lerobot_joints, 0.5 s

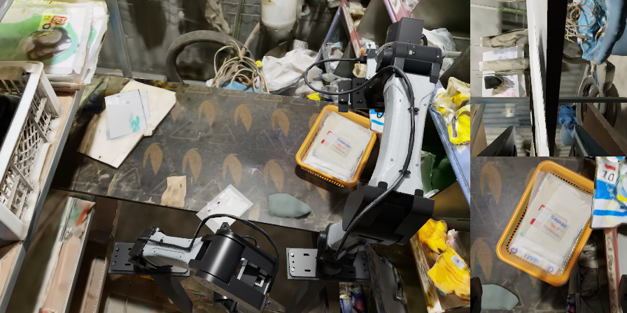R joints -13 78 99 -83 -5 -11, 281 -280 311, 47 -2 -89, -1 -100 2, 98. L joints -112 139 51 -73 -64 -74, 84 38 8, 99 5 -14, -14 -2 -99, 40. Camera -255 -11 883, 56 3 -83, 4 -100 -1
{"right_j1.pos": -12.8, "right_j2.pos": 78.2, "right_j3.pos": 98.9, "right_j4.pos": -83.4, "right_j5.pos": -5.0, "right_j6.pos": -11.4, "right_grip.pos": 100, "left_j1.pos": -112.3, "left_j2.pos": 138.8, "left_j3.pos": 50.5, "left_j4.pos": -72.9, "left_j5.pos": -63.6, "left_j6.pos": -73.5, "left_grip.pos": 41}

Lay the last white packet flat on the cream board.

{"right_j1.pos": -12.8, "right_j2.pos": 78.2, "right_j3.pos": 98.9, "right_j4.pos": -83.4, "right_j5.pos": -5.0, "right_j6.pos": -11.4, "right_grip.pos": 100, "left_j1.pos": -107.3, "left_j2.pos": 135.6, "left_j3.pos": 48.8, "left_j4.pos": -73.1, "left_j5.pos": -65.2, "left_j6.pos": -71.9, "left_grip.pos": 15}
